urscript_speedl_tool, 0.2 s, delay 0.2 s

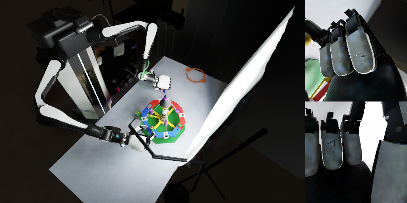R -20 884 367, 63 -2 78, -78 -3 63, 33, tips 39 97 68, 40 40 73, 23 74 8, 39 72 -5, 53 72 -17. L 70 989 746, 5 98 -17, 100 -5 0, 14, tips 31 -93 69, 31 -52 72, 20 -74 9, 32 -73 -5, 47 -73 -20. Camera 1024, 0 84 54, 100 0 0

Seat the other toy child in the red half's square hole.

speedl(in_tool([0.000, 0.000, 0.000, 0.00, 0.00, 0.00]), a=5) # right
rq_move(152) # right
set_thumb([0.000, 0.000, 0.000]) # right
set_index([0.000, 0.000, 0.000]) # right
set_middle([0.000, 0.000, 0.000]) # right
set_ring([0.000, 0.000, 0.000]) # right
set_little([0.000, 0.000, 0.000]) # right
speedl(in_tool([-0.036, 0.020, -0.101, 0.06, -0.04, 0.16]), a=5) # left
rq_move(255) # left
set_thumb([0.000, 0.000, 0.000]) # left
set_index([0.000, 0.000, 0.000]) # left
set_middle([0.000, 0.000, 0.000]) # left
set_ring([0.000, 0.000, 0.000]) # left
set_little([0.000, 0.000, 0.000]) # left
